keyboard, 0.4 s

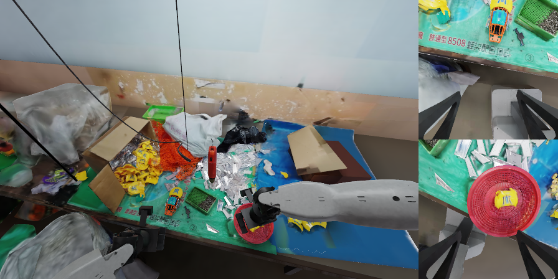R 164 696 245, -3 100 7, 95 1 30, 89. L -224 701 200, 1 92 40, 100 0 -2, 89. Base. Head 0 44. Camera 849, 0 70 72, 100 1 0

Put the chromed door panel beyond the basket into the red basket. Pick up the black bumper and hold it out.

R> x1 B 20 -5 0.0
